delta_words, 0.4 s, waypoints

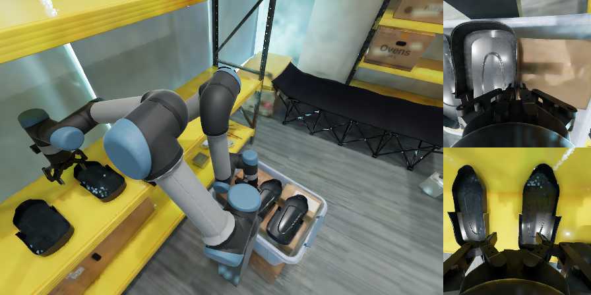R -611 695 506, -4 100 -6, 51 7 86, 85. L 166 1022 617, 11 99 -10, -77 15 62, 9. Camera 848, 0 72 69, 100 0 0

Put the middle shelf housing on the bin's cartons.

R tipaway 0 open 1 L right 1 down 6 tipaway 0 close 9
